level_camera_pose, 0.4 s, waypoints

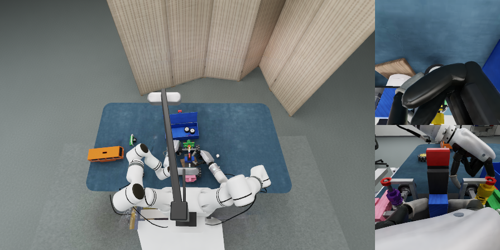R 26 1206 387, -93 35 -3, -3 1 100, 29, tips -1 93 125, -16 120 151, -14 79 81, -30 80 71, -46 83 61. L -70 1245 470, 50 87 1, -3 1 100, 43, tips 1 86 129, 20 126 149, 18 80 81, 34 81 71, 54 79 71. Camera 1288, -1 88 48, 100 1 0
R506801347407535497497501600029t500500500i500500500m500500500r500500500l500500500 L483811367550587501497501600043t500500500i500500500m500500500r500500500l500500500

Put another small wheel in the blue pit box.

R506802346407536497497502600000t500500501 L482811367550587501496501600000
